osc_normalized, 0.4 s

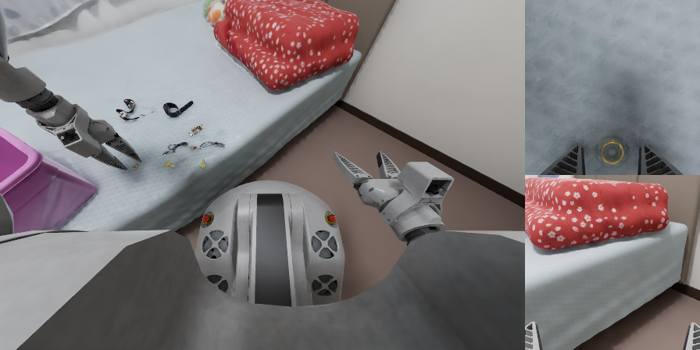R 287 -258 121, 94 0 -34, 0 -100 1, 119. L 325 509 29, 0 0 -100, -62 79 0, 44. Base. Head 0 62. Camera 35 25 482, 46 0 -89, 0 -100 0

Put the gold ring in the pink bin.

[0.000, 0.000, 0.000, 0.000, 0.000, 0.000, -0.98, -0.008, -0.008, -0.056, -0.002, 0.004, 0.000, 0.27, 0.000, 0.000, 0.000, 0.000, 0.000]
